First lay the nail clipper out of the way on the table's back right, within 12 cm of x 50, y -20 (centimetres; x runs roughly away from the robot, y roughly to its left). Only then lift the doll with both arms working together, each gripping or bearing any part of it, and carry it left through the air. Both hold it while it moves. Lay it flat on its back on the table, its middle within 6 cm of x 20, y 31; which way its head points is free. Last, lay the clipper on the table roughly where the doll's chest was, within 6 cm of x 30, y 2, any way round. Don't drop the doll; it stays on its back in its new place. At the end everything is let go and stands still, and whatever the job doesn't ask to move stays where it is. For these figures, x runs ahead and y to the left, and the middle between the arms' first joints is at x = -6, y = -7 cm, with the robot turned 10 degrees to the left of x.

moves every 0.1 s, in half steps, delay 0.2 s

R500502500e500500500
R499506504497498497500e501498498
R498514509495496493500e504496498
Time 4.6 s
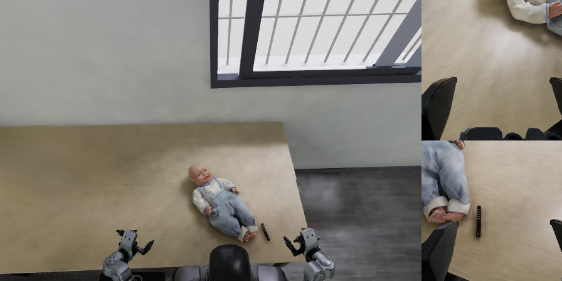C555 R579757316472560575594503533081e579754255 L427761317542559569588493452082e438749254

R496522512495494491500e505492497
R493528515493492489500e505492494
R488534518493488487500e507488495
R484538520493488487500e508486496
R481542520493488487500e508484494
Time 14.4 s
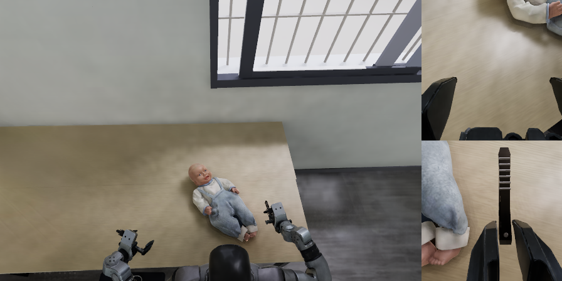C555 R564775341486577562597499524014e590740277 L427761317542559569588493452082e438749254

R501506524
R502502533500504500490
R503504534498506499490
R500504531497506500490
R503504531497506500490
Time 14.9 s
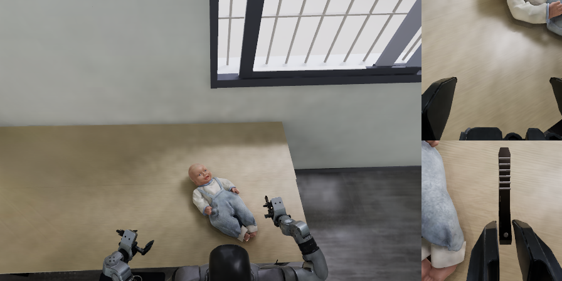C555 R564776348487577562598500520014e588741283 L427761317542559569588493452082e438749254

R503504531
R503504531500504497490e485514531
R502502530500504497490e483512530
R502500533500506497490
R507496536501506498490
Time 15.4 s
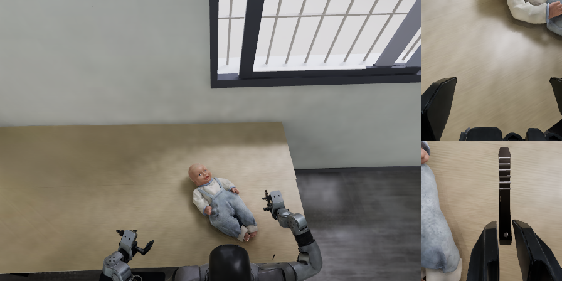C555 R564777354488578561599501517014e586742290 L427761317542559569588493452082e438749254

R502502535500504500490
R503500534500504497490
R499498536501504498490
R499498536501504498490
R499500530
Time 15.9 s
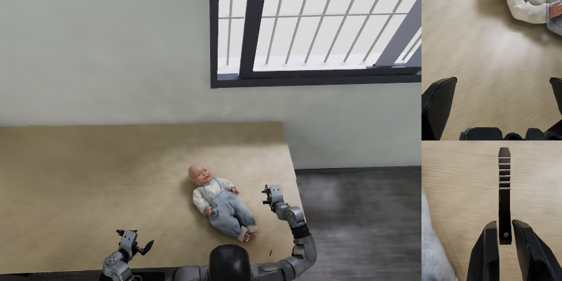C555 R565777362493578562599500511014e582742296 L427761317542559569588493452082e438749254

R499498533501504498490
R498500534
R497500539503504500490
R500502538501504498490
R498500534501504498490
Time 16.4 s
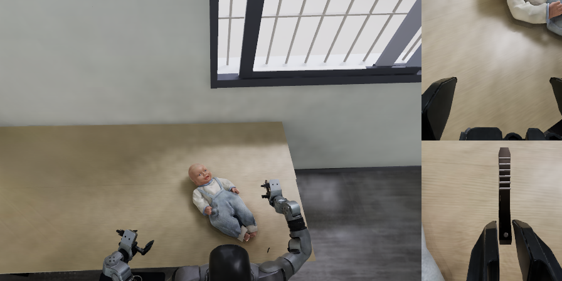C555 R566778368495579562600500508014e579742301 L427761317542559569588493452082e438749254

R497508529
R497516523
R495520525503500500490
R494510521
R495510516
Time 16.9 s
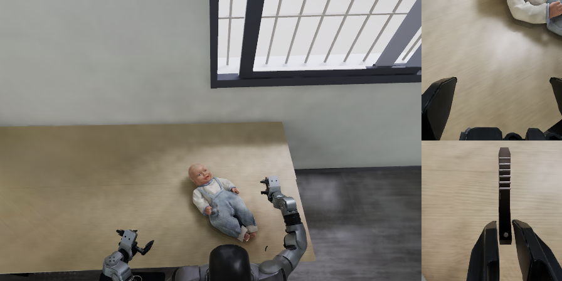C555 R566783373497580561600500504014e576742305 L427761317542559569588493452082e438749254

R493514512
R491520511
R491516508
R492514509
R491518508
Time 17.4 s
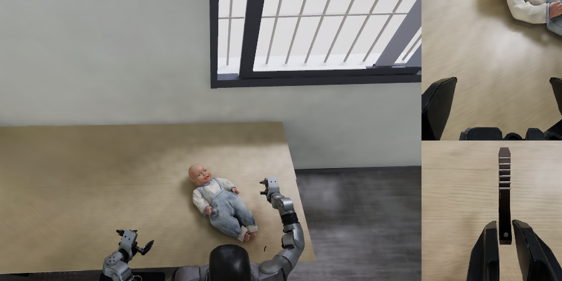C555 R567788374498579561600500504014e575744305 L427761317542559569588493452082e438749254

R492524506
R491516508
R492514509
R491518508
R491524508
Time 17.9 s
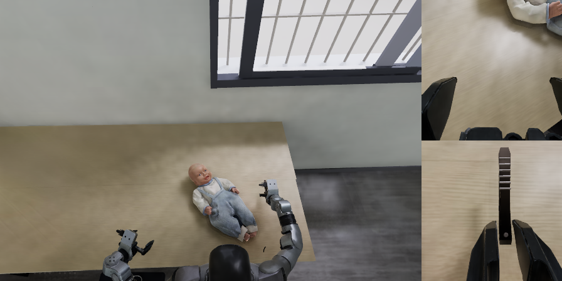C555 R567794374498579561600500504014e573746305 L427761317542559569588493452082e438749254

R491516508
R492516509
R491520508
R491524508
R492516506
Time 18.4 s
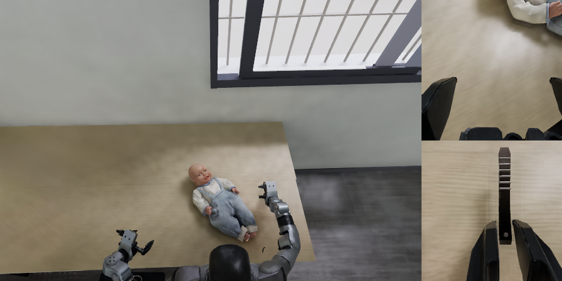C555 R566800374498579561600501503014e572748305 L427761317542559569588493452082e438749254

R492516509
R491520508
R491520508
R491508511505496497490
R491506508
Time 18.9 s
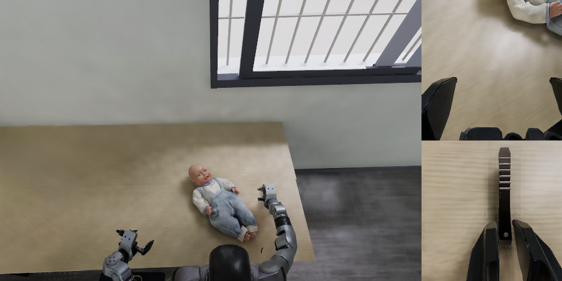C555 R567806374498579562600501503014e569750306 L427761317542559569588493452082e438749254

R489502504500496497522
R489504501498496499522
R487502503498494499516
R486500501
R486500501
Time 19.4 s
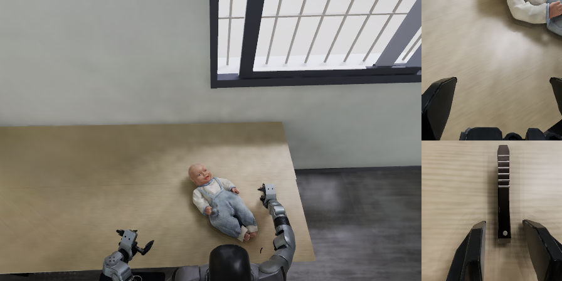C555 R567806375499578563600500502034e568750306 L427761317542559569588493452082e438749254

R486500501
R492500501
R494490495500498500530
R496480486500500500530
R497474485502500501517
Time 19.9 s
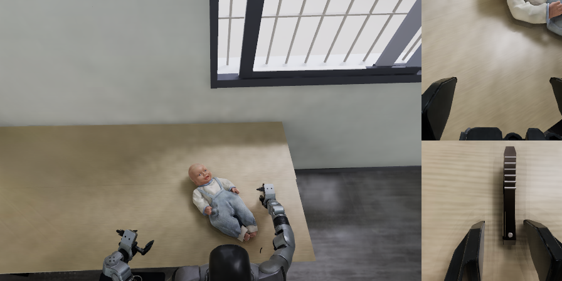C555 R566806374498578562600498505054e569750305 L427761317542559569588493452082e438749254

R498466490
R499460494
R500458490
R500458490
R501468496
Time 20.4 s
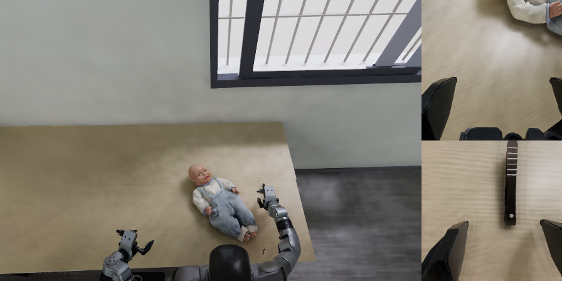C555 R566802369498579561600498506064e573750302 L427761317542559569588493452082e438749254

R501468496
R503466493
R504468495
R502476501
R503484505
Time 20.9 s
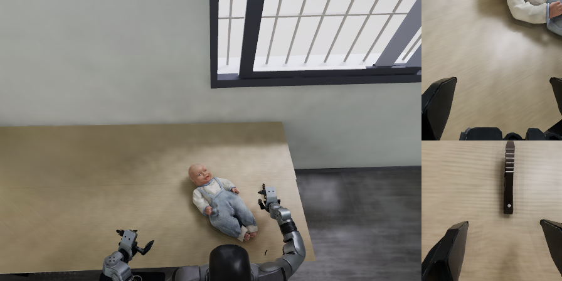C555 R565797367497579561600499506064e576750299 L427761317542559569588493452082e438749254

R508488506
R508488506
R508488506
R506492505
R503494503
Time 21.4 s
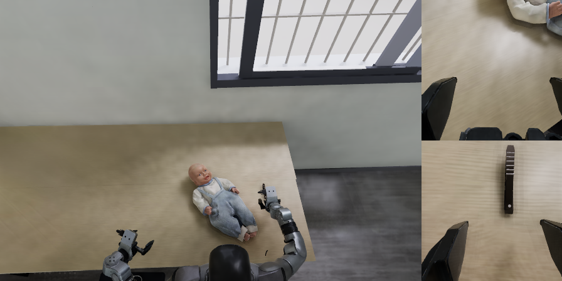C555 R566796367497578562600499506064e577749298 L427761317542559569588493452082e438749254

R502496501
hold
hold
hold
R494500501496500505500e499498504
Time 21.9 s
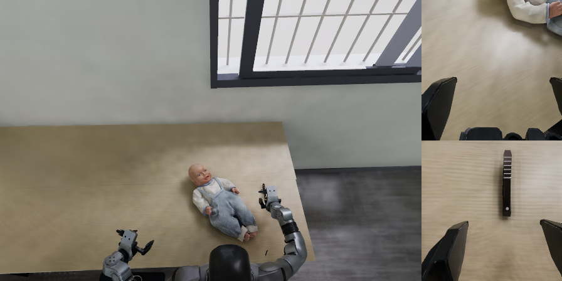C555 R566795367497578563600499505064e577749299 L427761317542559569588493452082e438749254

R474498500493496518500e498492509
R448492497488492534500e497486516
R422482491482488550500e498480519
R406466488481486562500e497476523
R401450489482486570500e497474523
R402434490483486571500e497472523
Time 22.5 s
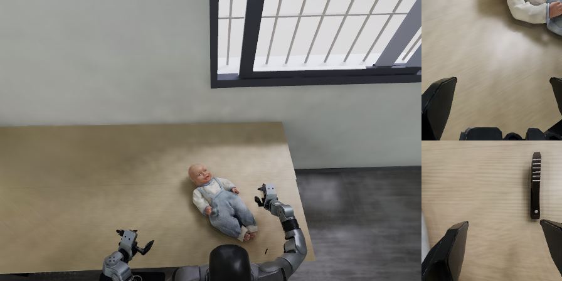C555 R555791367473578556596526509064e577746301 L427761317542559569588493452082e438749254

R414426492487486567500e496474520
R431430493491490555500e497480516
R455450495495494537500e498488509
R477472497496496520500e499492504
R488488498498496509500
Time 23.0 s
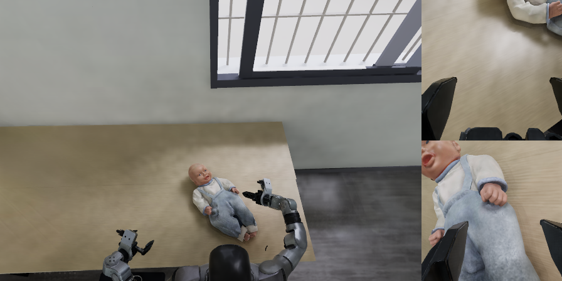C555 R538776366438562548575565512064e576741305 L427761317542559569588493452082e438749254

R496496499
R496498499
hold
hold
hold
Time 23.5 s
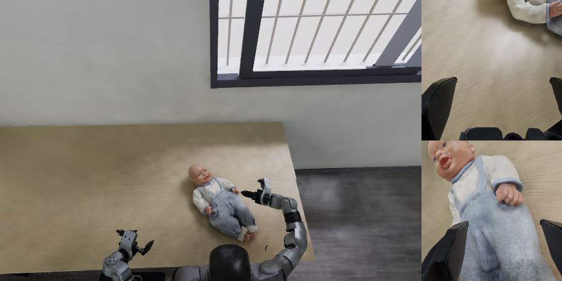C555 R537775366435560546572568513064e576740306 L427761317542559569588493452082e438749254

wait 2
Le500500500
L499502504e500502500
L500506510503498500500e502504501
L499510514504496501500e504508501
L501510521509494502500e506510502
L504512527510494500500e506514502
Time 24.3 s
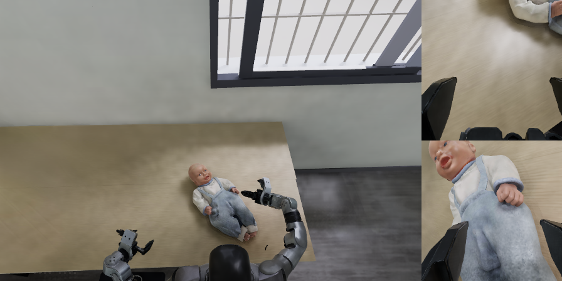C555 R537775366435560546572568513064e576740306 L426763318540559571589494455082e438750254

L506512531513492500500e507514503
L505514535514492499500e509516505
L507514539514490499500e508518506
L510514544517488498500e509520508
L512514546518486497500e512522507
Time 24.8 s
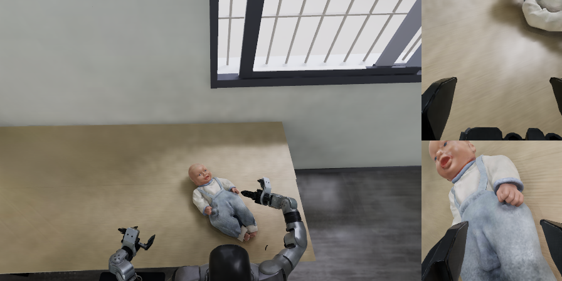C555 R537775366435560546572568513064e576740306 L426766324534553578592498460082e440753255

L514512550519486495500e512522510
L515510554521484494500e513522513
L520508555519482492500e514524514
L523506555520482491500e517524514
L524504556522480489500e516524515
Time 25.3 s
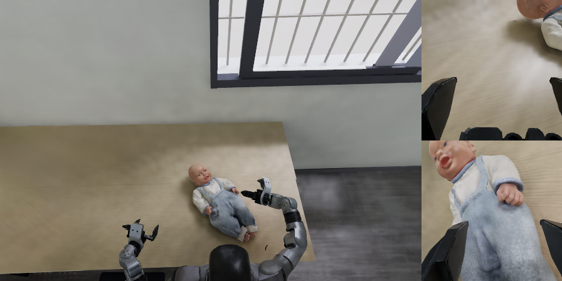C555 R537775366435560546572568513064e576740306 L428769335524541588597500474082e443758257

L525502554523478485500e519524515
L528498554522476482500e522526518
L532498552519476480500e522526520
L535498549518476478500e522524520
L537498546516474477500e524524522
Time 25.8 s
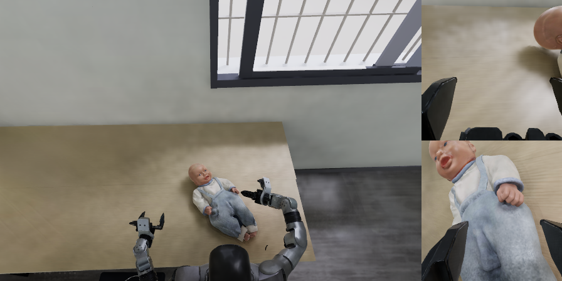C555 R537775366435560546572568513064e576740306 L431771346508526596599492493082e447764260

L540498543514474473500e525522523
L542498540512474469500e525522523
L546500535510474469500e527520524
L550502530507476467500e527520524
L554504526502478466500e528518526
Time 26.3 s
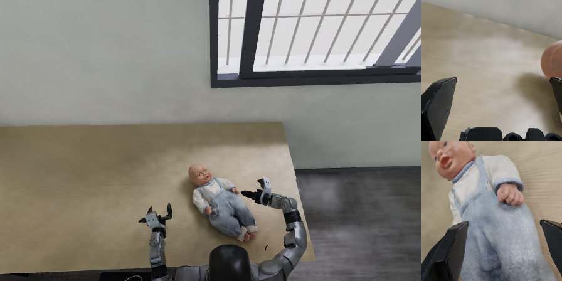C555 R537775366435560546572568513064e576740306 L437773354489518598595473515082e453768265

L558508521501478464500e528516526
L563510518496480463500e529516524
L567512513493482464500e530514527
L572512510491486464500e530512527
L576514505488488464500e529510524
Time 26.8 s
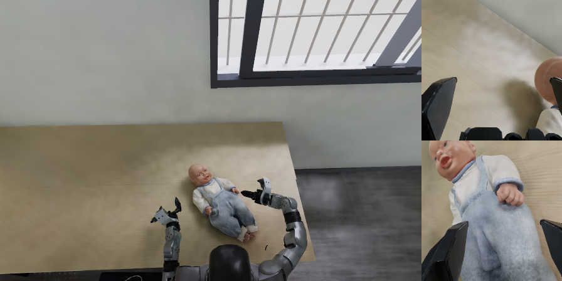C555 R537775366435560546572568513064e576740306 L447777357475525593580452535082e459772270

L578514502487490466500e529508524
L582514497485492467500e528508523
L583514493484496469500e526506521
L584512489483498470500e526504521
L583508487481500472500e525504520
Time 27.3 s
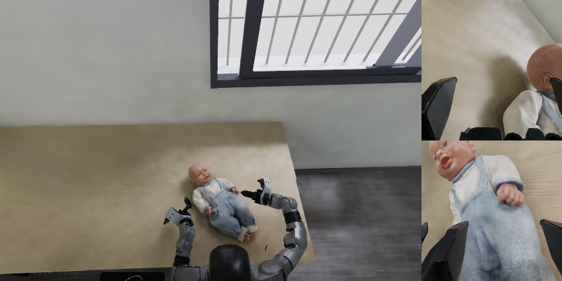C555 R537775366435560546572568513064e576740306 L460782356472543586562440550082e465774275

L581506486482502475500e525502520
L578504483482506478500e525502517
L575502481484506479500e521502515
L569498482485508483500e520500514
L562496484489508486500e517500514
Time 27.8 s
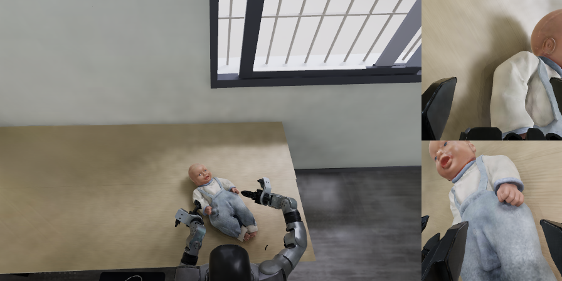C555 R537775366435560546572568513064e576740306 L474786351479562575550440563082e469775278

L557494487490508487500e516500513
L550494489493508489500e514500511
L543492491495508491500e511500509
L533490494498506493500e508500506
L528488500502506494500e506500505
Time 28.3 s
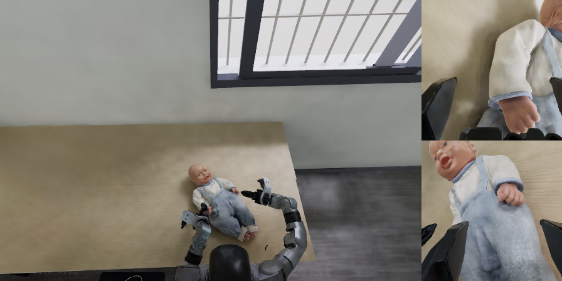C555 R537775366435560546572568513064e576740306 L480787348484570569547443568082e471775280

L523488503504506495500
L522488505505506497500
L520488504505506497500
L520488504505506497500
L515488504504504498500
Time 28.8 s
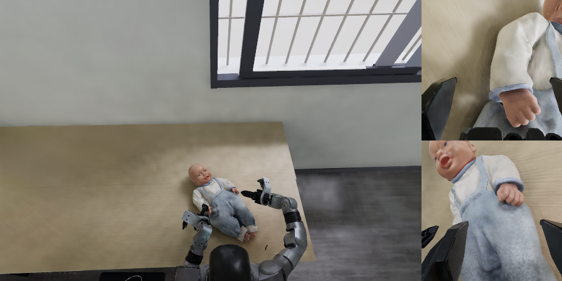C555 R537775366435560546572568513064e576740306 L482787348486570570547443568082e472775280

L509492502
L504496501
hold
hold
hold
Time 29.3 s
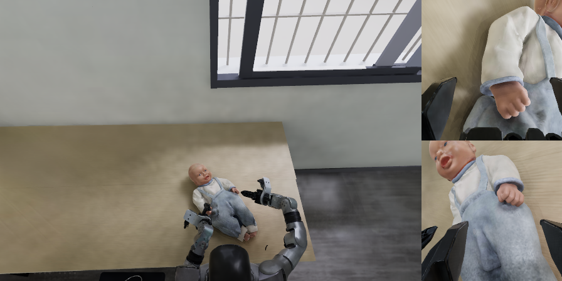C555 R537775366435560546572568513064e576741306 L484786348487570571547441566080e473775281

R495510503 L502506501500500500490
R490520510500502500500 L506512502500500500490
R490528512 L507516503500500500494
R494524511 L504516501
R494524511500502497500 L502516501
R491526511e478518508 L502516504
R490530512498504499500e477520509 L501518506e516502493
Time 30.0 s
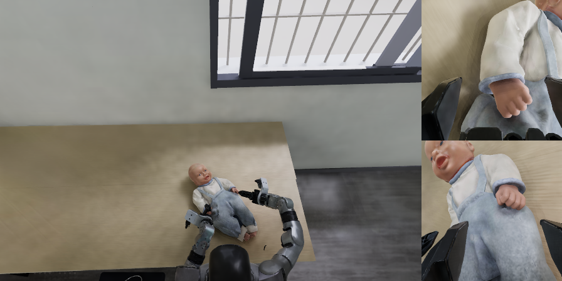C555 R534779368435560546572569512064e573743307 L485788349488569571547441566073e474775280

R494528513 L501518506e518502494
R500530513 L499516504
R498522509 L497512503
R495522509 L499514504
R491520508 L499514507
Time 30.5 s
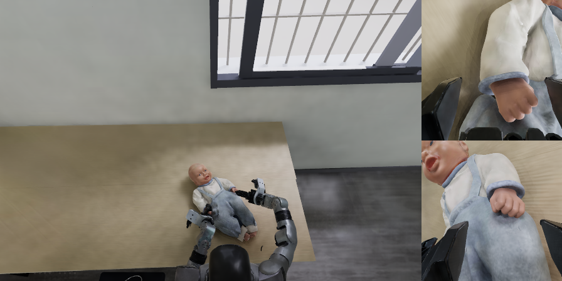C555 R531785370435560547571570510064e568745310 L486791350488570571547441566073e476775280

R489522507 L501514508
R492520506 L501512508
R495516506 L501510506
R495516506 L499508507
R493516505 L501508508
